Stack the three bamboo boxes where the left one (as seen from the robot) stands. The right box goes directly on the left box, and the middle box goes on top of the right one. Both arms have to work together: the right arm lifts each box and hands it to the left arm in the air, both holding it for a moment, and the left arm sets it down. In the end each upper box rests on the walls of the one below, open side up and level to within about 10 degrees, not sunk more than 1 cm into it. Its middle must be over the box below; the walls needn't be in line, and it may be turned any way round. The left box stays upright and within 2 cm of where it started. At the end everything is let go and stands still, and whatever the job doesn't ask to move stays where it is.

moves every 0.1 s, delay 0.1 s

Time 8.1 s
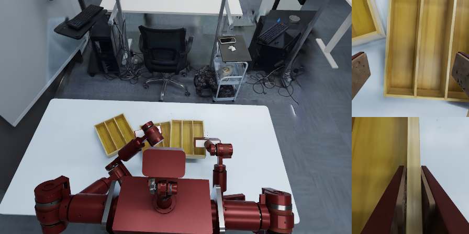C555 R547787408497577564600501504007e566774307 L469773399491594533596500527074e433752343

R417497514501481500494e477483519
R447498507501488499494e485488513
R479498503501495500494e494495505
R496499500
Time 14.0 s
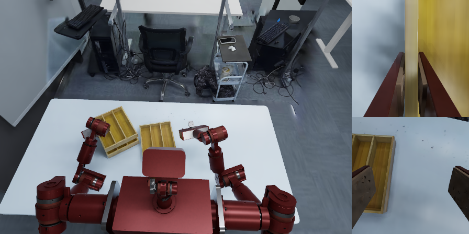C555 R526755403482576562596500527060e567760333 L389789408482594529585500553007e390766334

hold
hold
hold
L501505498
L503511495500499500493
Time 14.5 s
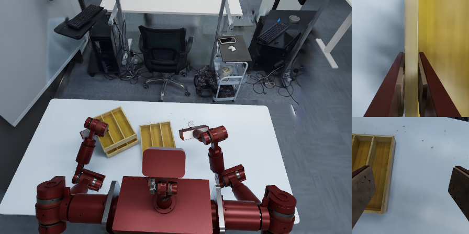C555 R526755403482576562596500527060e567760333 L389789408482594529585500552007e389767333

L503513493
L502510495
L501508498
L500508499
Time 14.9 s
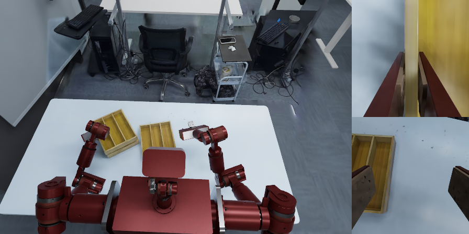C555 R526755403482576562596500527060e567760333 L390794406482594529585500553007e390769330

L500507499
L500506500
L500503500500500500519
L500501500500500500519
